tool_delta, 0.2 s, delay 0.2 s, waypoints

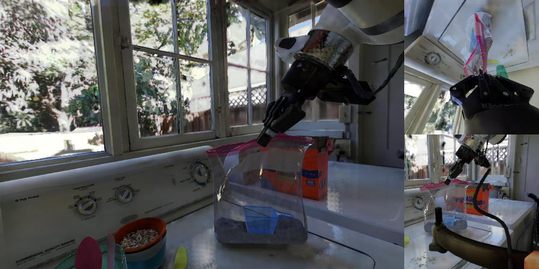R 126 51 409, -56 82 13, -2 15 -99, 2. Camera 310, 0 8 100, 100 6 0

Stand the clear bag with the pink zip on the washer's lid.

R509506513501498497498
